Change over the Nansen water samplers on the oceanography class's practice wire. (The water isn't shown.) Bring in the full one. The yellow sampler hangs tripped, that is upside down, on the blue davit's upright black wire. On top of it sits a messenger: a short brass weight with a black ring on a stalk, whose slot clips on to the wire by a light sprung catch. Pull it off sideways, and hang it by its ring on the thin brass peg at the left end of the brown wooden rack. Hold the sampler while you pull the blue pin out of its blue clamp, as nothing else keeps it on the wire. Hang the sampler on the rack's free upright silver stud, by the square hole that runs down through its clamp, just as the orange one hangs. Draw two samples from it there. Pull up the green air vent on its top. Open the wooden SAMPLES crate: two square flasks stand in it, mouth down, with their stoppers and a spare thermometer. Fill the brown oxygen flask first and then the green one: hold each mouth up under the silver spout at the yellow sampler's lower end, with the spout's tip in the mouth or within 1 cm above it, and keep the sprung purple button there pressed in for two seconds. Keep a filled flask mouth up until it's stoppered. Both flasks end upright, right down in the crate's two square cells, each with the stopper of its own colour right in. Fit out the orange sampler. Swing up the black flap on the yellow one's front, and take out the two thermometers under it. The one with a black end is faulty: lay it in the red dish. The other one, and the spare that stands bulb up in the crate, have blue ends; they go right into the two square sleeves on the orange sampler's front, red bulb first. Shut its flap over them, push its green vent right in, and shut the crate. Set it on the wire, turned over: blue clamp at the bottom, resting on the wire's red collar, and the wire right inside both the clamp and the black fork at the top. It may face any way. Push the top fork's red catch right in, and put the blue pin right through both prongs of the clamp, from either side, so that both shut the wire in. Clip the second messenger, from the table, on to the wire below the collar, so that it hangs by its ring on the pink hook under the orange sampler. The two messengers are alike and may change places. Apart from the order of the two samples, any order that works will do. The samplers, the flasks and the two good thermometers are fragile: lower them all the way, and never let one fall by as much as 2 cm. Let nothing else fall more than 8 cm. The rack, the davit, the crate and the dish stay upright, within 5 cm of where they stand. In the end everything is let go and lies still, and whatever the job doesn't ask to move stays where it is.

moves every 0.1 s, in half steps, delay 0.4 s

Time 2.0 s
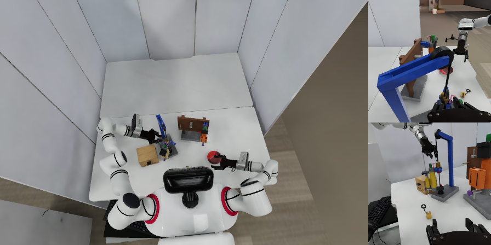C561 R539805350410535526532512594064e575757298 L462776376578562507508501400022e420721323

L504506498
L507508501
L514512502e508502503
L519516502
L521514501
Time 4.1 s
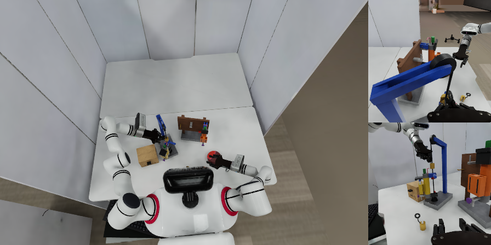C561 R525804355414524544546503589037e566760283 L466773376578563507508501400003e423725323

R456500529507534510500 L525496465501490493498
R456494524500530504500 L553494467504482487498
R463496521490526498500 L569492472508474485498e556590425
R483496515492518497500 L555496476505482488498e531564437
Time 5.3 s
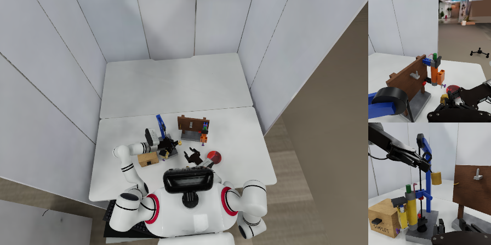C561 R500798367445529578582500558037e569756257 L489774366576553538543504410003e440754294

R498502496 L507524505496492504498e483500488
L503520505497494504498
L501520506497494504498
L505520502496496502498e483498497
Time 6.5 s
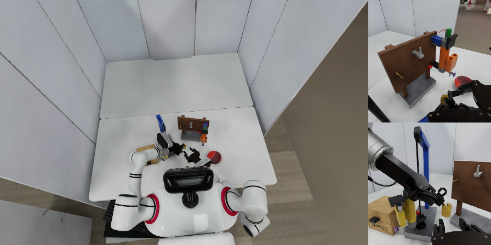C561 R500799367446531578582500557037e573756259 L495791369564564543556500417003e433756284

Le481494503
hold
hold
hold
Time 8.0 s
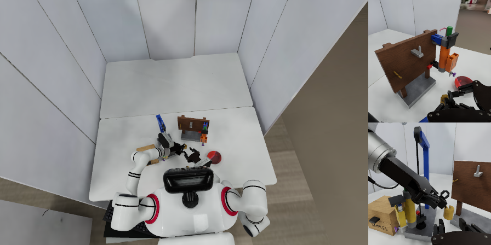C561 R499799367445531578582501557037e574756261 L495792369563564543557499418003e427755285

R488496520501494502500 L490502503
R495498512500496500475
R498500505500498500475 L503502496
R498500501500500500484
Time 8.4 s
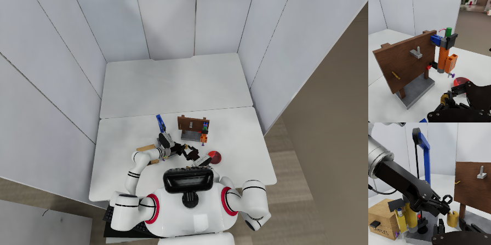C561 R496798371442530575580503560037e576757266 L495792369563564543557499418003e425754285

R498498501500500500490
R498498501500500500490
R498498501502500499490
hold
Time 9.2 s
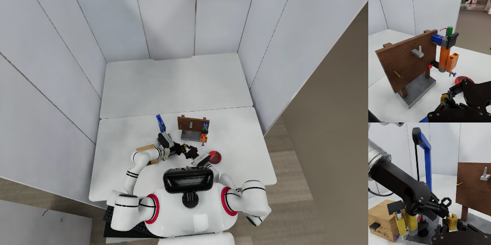C561 R496798372441530575579504561022e578758270 L495792369563564543557499418003e423753286

hold
hold
hold
L496494496
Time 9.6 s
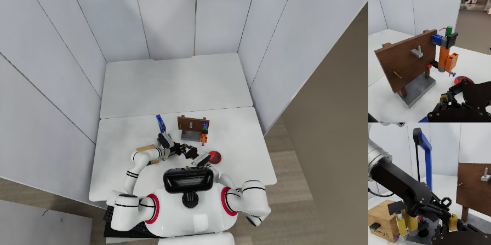C561 R496798372441530575579503562022e577758270 L495792369563564544557500418012e423753286

L489490492
L474480484e461486489
L461474477e452482481
L452498468504490498488
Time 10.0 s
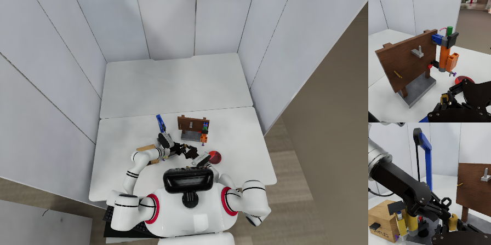C561 R496798372441530575579503561022e577758270 L495791369563564543557500418012e421752285

L451528457506482495488
L453542452504480494495
R499500507498504501490 L455538456504478494500
R498500514497506504490 L455538456505478493500
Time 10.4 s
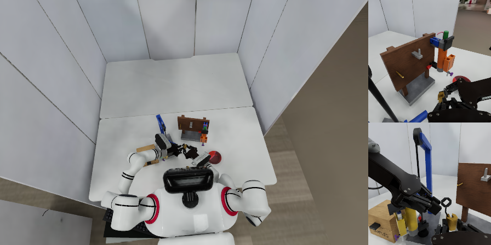C561 R496798372441530575579503561022e577758270 L488788363562562547560501420003e418752276

R495500516498508505490 L455542451505478493500e514478390
R489500526496512509490 L453542452504476494500e512468400
R484500535494518510490 L447544453504476494500
R485498541495520512490 L448542455504478494500
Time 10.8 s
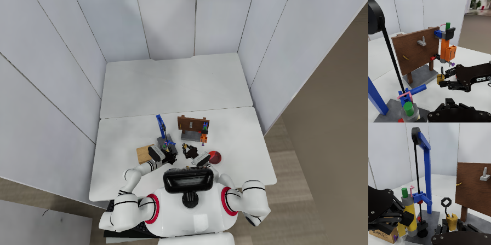C561 R496798374442530576580504560022e575758270 L481795355559558556568503427000e419752258

R481498543493522513490 L442546460501476493500
R482498549497522508490 L439546468503474492500
R481492550503520505490e502504589 L445542476501474493500e551494463
R481484550504516504490e498500589 L446538491498472492500e561506478
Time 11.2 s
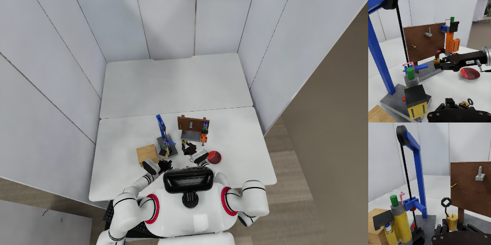C561 R494798380449530581586513549022e568760272 L473803347552552567577503437000e423747240

R483496547500514504490 L445536501502474495500
R486496543498512505490 L445536503502476495500
R483494529 L451534509501476493500
R487496518 L453530517500478496500
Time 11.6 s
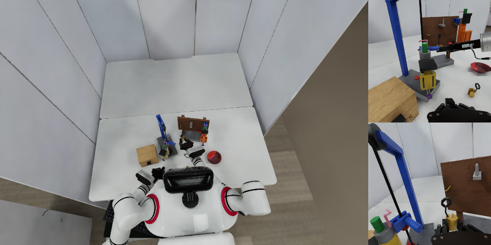C561 R491799390461530587592521534022e565760286 L460812342541549577588503452000e430744233

R494500514e505490540 L458524519501482497500e505512515
R495500512e506488544 L466518517502486499500e496508513
R499498512 L478514509499490498500
R501500506 L480512505499492498500
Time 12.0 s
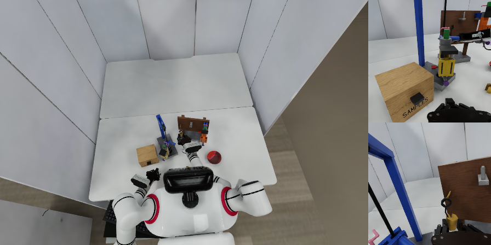C561 R489798395463530588592523531022e564759295 L450819344531548582594501465000e436747234

L479510508500492500500
Re509488531 L481510507500492500500
Re510486538 L488508506
R505496506 L489506505501496497500e485500505
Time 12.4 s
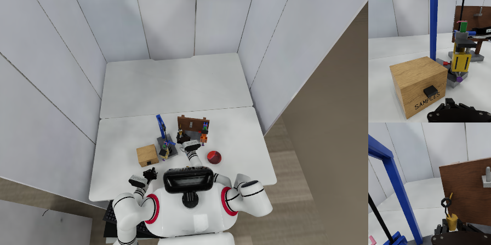C561 R488798397463530588592523530022e564758301 L444822346524548584596500472000e438749236

L492504506e481500503
R498502496 L487506502500496500500
Re506486533 L486508503
Re506484538 L488506504500494500500
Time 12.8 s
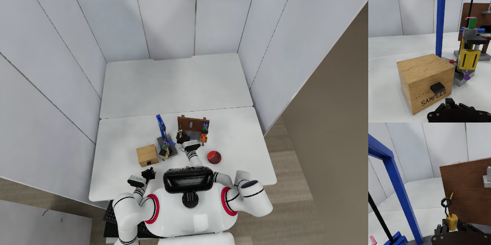C561 R489798397464530588592523530022e565756304 L443823347522547585597500475000e438749237

R504496507 L492502502
Le486496498
L495502498e483496497
L495502498
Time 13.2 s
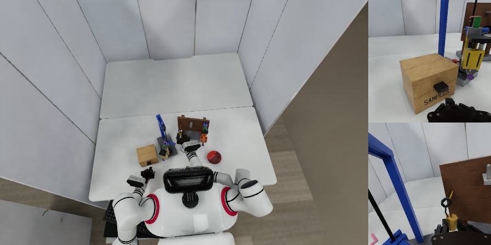C561 R488798397463530588592523531022e566756306 L440825348520547586597500477000e436750238

L497502499
hold
hold
hold
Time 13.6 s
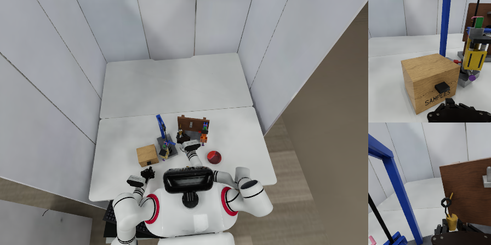C561 R488798397463530588592523531022e566755308 L440825348519547586598500478000e435749238

hold
hold
hold
R502502504500506500490
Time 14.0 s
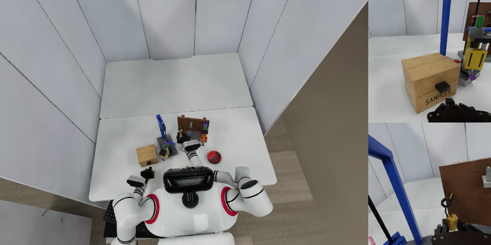C561 R488798397463530588592523531022e566755308 L440825348519547586598500478000e435749238

R503502510500510500490
R499500512500512500490
R497500513500512500490e469492518
R496502509498508501490e475488522
R496498509500504500490
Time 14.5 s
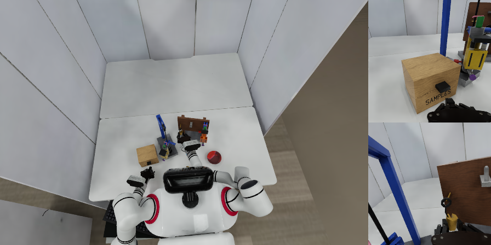C561 R489799398467530590594523527022e564754309 L440825348519547586598500478000e435749238

R500500509500506500490
R500502509500506500490
R496502504e485488519
R496500504501504502490e487486522
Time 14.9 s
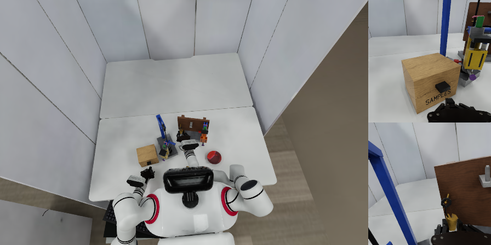C561 R490800401473530591595523521022e559753311 L440825348519547586598500478000e435749238

R500498509
R498498505
R496500500
R495500498
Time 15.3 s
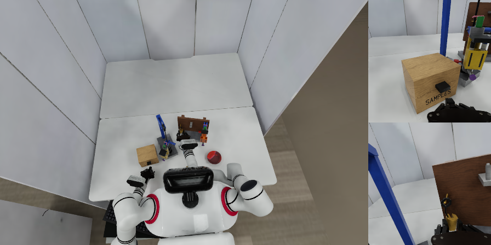C561 R490800402476530592596523517022e556752312 L440825348519547586598500478000e435749238

R496502497
R496502497
hold
hold
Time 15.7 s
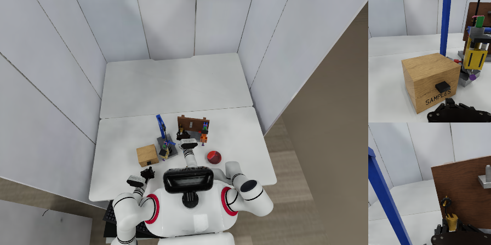C561 R490800403477530593596523517022e555752314 L440825348519547586598500478000e435749238

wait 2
R500500500500500500514 L497500508
R500500500500502500510 L493500517
R503500492500498500507 L491500522
R503498485500494500500e525494514 L490500525
R514498470502488499500e550494510 L495482516
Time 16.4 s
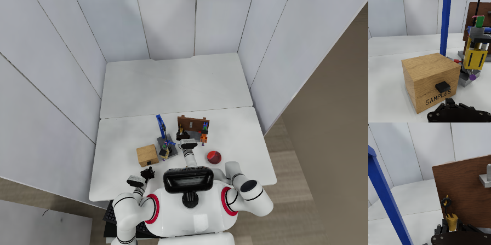C561 R490800403477530593596523517028e556752314 L440825349519547586598500478000e434750239

R519494461504482498500 L496466506e463482485
R521498444508478498500 L496454502e453474479
R522498437514476497500 L490450503
R516500456513484498500e549514459 L493464504
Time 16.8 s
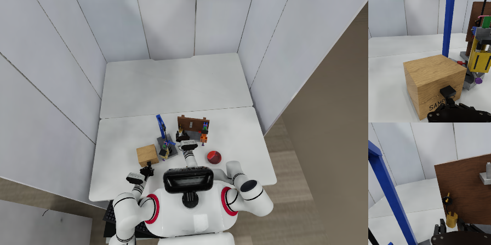C561 R489799397469529591594524524032e562751314 L439822353519547586598500478000e430749239

R517498458513484498500e549516451 L491464509
R512500436513476498500 L492450520
R513504451510482497500 L492456520
R515498459513484498500e538502465 L489460523
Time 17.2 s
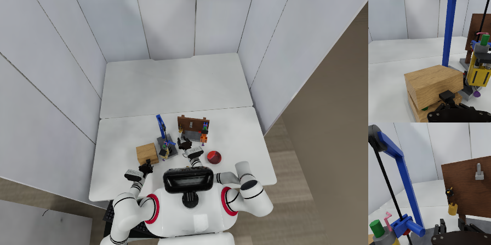C561 R491798386456521587589520540032e573752311 L438813354519547586598499479000e421744238

R510494441517476498500e541502457 L488452533
R512506449512482496500 L491458531
R514504453512482496500 L489466535
R510494441515476499500 L488464547
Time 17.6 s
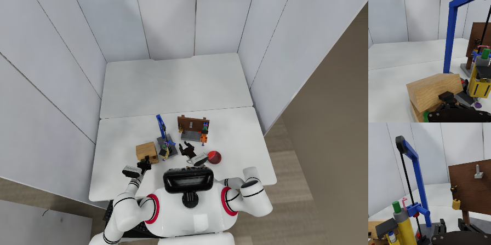C561 R492797377445515582583517553032e580753305 L437806357519548586598499479000e413740240

R511498456514482497500e524498472 L488466542e448474556
R511496465513486498500e519502466 L491478536e464480548
R507502456508484498500 L490486534
R509502460508486498500 L490488534
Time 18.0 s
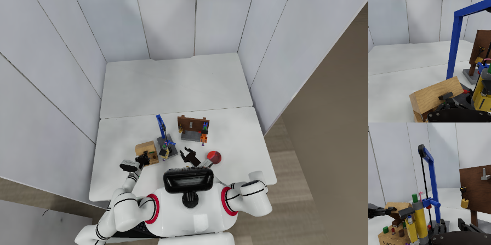C561 R493797364431508572573511568032e586752300 L435798365519548586598499479000e402736247

R508496471509490500500e509500482 L492492529
R504496482507492501500e507504474 L494494519
R504502482504494498500 L497494515
R503504483504494498500 L496498513
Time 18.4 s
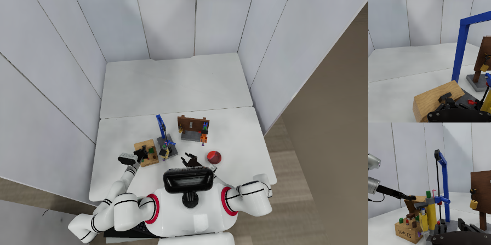C561 R494797356424504565565506576032e589752297 L433795371519547586598500478000e395732256

R503502485504494500500 L497498513
R504498491e503502480 L496498509
R500496491504496500500e504504473 L497498508
R500502487 L497498508
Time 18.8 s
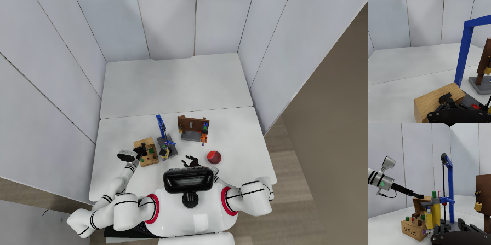C561 R495796351421501561561503579032e590752294 L432794374519547586598500478000e394731259

R501502488502496499500 L498498510
R501498493 L497500508
R503500496e502502486 L498500505
Re501502484
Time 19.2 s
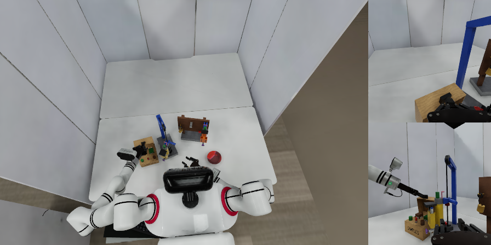C561 R495796349419500559559501581032e591752291 L432793376519547586598500478000e393731261

hold
hold
hold
hold
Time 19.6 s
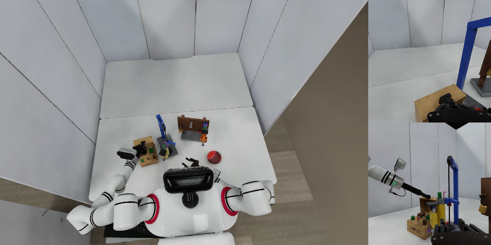C561 R495796348418499558558500582032e591752290 L432793377519547586598500478000e393731262

L495498480
L494498461498498501500
L499522449496488500521
L508546449494480501521
L518554451492478497517
L519550459492478497500
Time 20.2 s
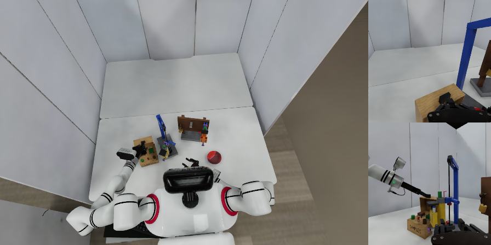C561 R495796348418499558558500582032e591753289 L431793374519547586598500479000e394732259

L516546465493480499500
L516538470495482498500
L510532475497484499500
L510526479497488499500
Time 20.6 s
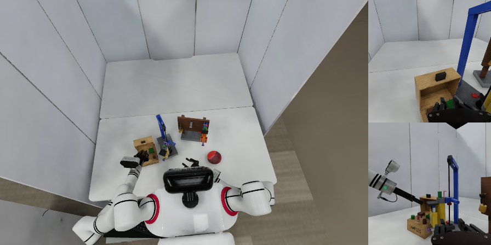C561 R495796348418500558558500582032e591753289 L433804363505553585600500494021e403739250

L507518487497492499500
L504514496
L504516498500496500500
L504514500500494500500
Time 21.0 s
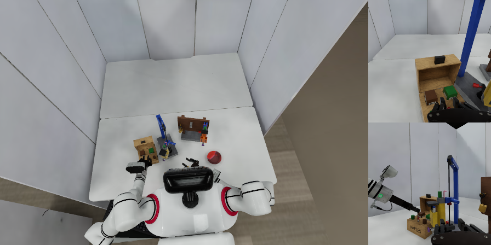C561 R495796348418500558558500582032e591753289 L435810359497555584600500503021e411744247

L505510502
L503510501500496500500
L502512499
L503510501497496499500
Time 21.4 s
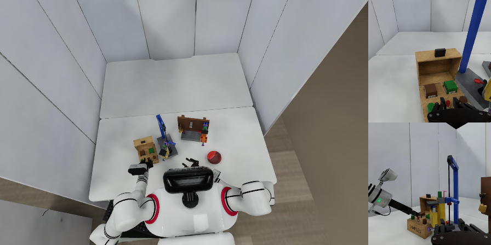C561 R495796348418500558558500582032e591753289 L436813358494555583600500507021e415746246

L503508501
L505502502
L503500501
L504498503
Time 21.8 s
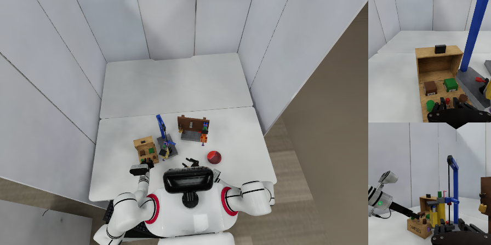C561 R495796348418500558558500582032e591753289 L435815358492556582600501509021e418747246

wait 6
R500500500515500490500 L501502502
R500500500529500478500 L500502504
R498498496554498461500 L499506512
R498498496576498446500 L499510516
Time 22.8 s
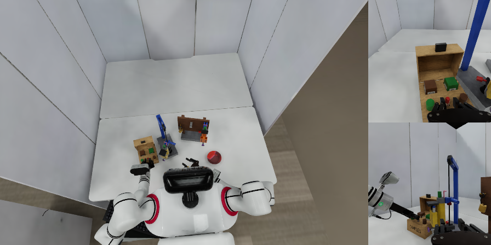C561 R495796348418500558558500582032e591753289 L436816358492557582600500510021e418748247

R499500498585500441500e491508464 L500510513
R498500496583500442500e489508465 L502506513
R495504491584500440500 L499504507502500499479
R497502495584500440500 L499502503502500499479
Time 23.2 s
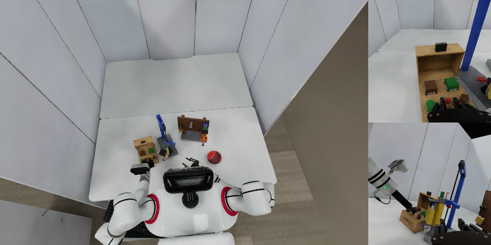C561 R496796349418499558548445568032e590753286 L436817360492557582600500510021e418749248

R498500496584500440500 L499494498500500500489
R498500496582500441500e500500496 L499486498498500501491
R496498496585498441500e501500502 L497468499498500501491
R497498499583498442500 L497454499500500500491
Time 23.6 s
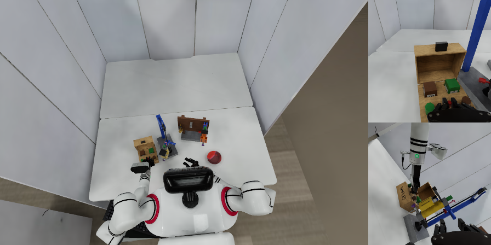C561 R495796349418499558517404524032e589754282 L436818362492556583600500509010e418749250

R499498498585500441500 L497450499
R497500495584500440500 L497450499
R496500496578500445500e500500496 L518454482500508500491
R496500497571498450500e501500502 L538460465501518502491
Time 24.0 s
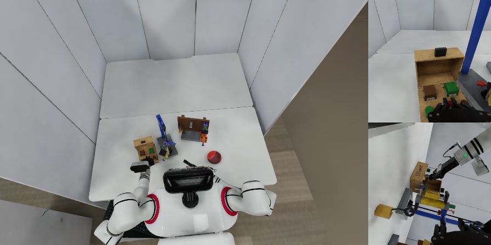C561 R496796349418500558473411462032e588755279 L436811362492556582600500510010e415748250

R499498498552498465500 L533478463500516500491
R499496498538500474500 L532478466501518502491
R496498496537500475500 L543476460501522502491
R497498499535500476500 L549474459501524502491
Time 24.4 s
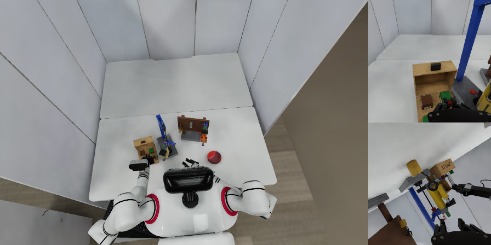C561 R495796349418500558445469422032e587755277 L441801358499555583600499502010e410743248

R481500512518500486500e497502521 L552476469501526502491
R463500525e488506538 L559472479500528500491e474480506
R460496527 L554476486500524500491e477486516
R466496522 L556478501499522498491
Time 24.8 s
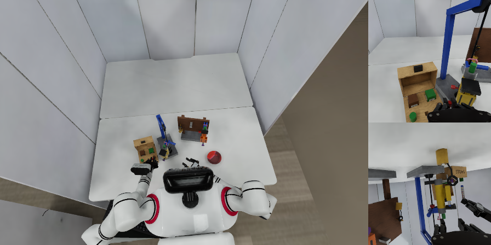C561 R495796349419500558442499419032e586755278 L451796351512555583599500486010e406738245

R471498517 L562480511498524501491
R474498515 L560476517501524502491
R484496508e500498531 L559478519501524502491
R495498503e509494531 L554480522498522501491
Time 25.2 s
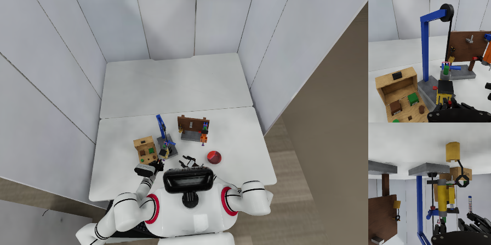C561 R488797354419500558442499419032e584756283 L463791349526555579595499469010e401736250

R502496504 L549482522500520500491
R501496502 L539484519501516502491
L523492511501510502491
L519492511501508502491
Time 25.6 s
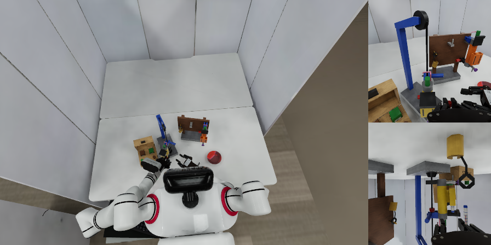C561 R486797355419500558442499419032e583757286 L474788353537556574590499456010e397736263

L516494510498508501491
Re505496515 L513494509500508500491
Re505496515 L509496509
R502498504 L509498504501504502491
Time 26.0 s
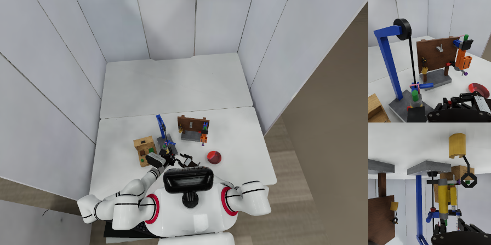C561 R486796355419500558442499419032e583756288 L480785355543556571586499449010e395735274

L509496504
L509498504498504501491
L509498504
L506496508500504500491
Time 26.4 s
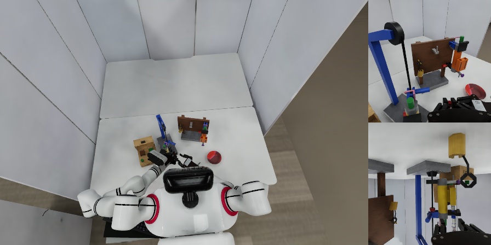C561 R486796355419500558442500419032e584756289 L483784357546556569583500445010e395734280

L502498504
hold
hold
hold
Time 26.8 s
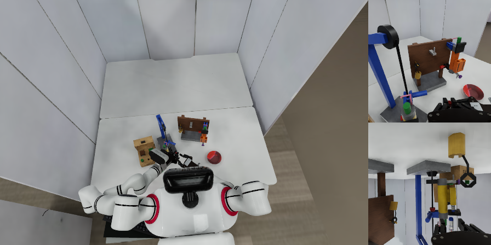C561 R486796355419500558442500419032e584756289 L485784357548556568582499443010e395733282

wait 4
R498500501500496500500
R495500503500492500500
R488498506501484502500
R481498507501476502500
R482496509503478501500
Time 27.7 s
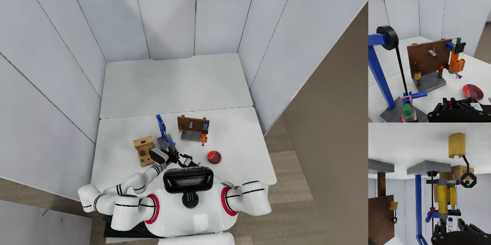C561 R486796355418500557443499418032e584756291 L485783357548556567582499442010e394732283

R485494505503482501500
R488496499500490500469
R493496499500496500469
R499502498500498500481
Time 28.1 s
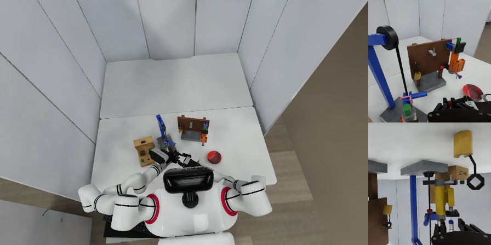C561 R483796357412499547453499412032e583754298 L485783357548556567582499442010e394732283

R500504500500498500492
R500504500500500500492
R500504500499500498492
hold
